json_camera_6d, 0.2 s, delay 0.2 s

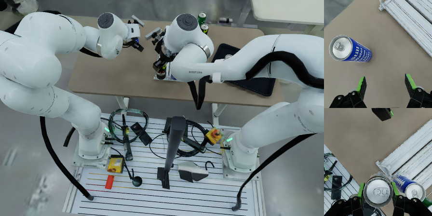R -2 -213 913, -24 19 95, 71 -64 31, 53. L -156 -366 1073, 20 -4 98, 77 62 -13, 84. Camera 907, 1 -43 -90
{"right": {"position": [-0.002, -0.213, 0.913], "rotation": [-0.666, -0.746, -0.020, 0.705, -0.638, 0.308], "gripper": 0.053}, "left": {"position": [-0.156, -0.366, 1.073], "rotation": [0.600, -0.785, -0.151, 0.775, 0.618, -0.134], "gripper": 0.084}}

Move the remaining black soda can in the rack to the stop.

{"right": {"position": [-0.002, -0.199, 0.933], "rotation": [-0.662, -0.749, -0.025, 0.707, -0.635, 0.309], "gripper": 0.013}, "left": {"position": [-0.156, -0.366, 1.073], "rotation": [0.600, -0.785, -0.151, 0.775, 0.618, -0.134], "gripper": 0.084}}
